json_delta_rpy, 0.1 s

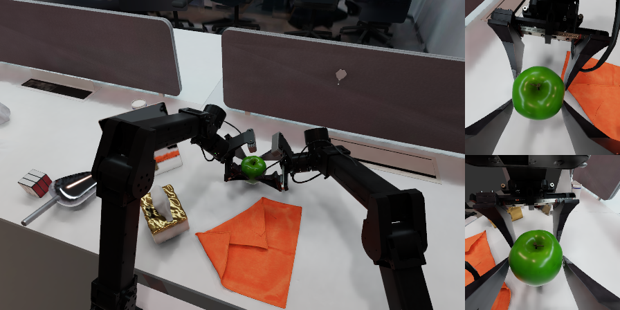R 460 100 80, -15 93 -34, 99 16 -2, 78. L 450 143 76, 19 -66 -73, -95 -31 4, 77. Camera -72 19 697, 66 21 -73, 30 -95 0

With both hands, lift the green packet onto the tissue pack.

{"right": {"position": {"x": -0.1, "y": 0.0, "z": 0.4}, "grip": 0.68}, "left": {"grip": 0.69}}
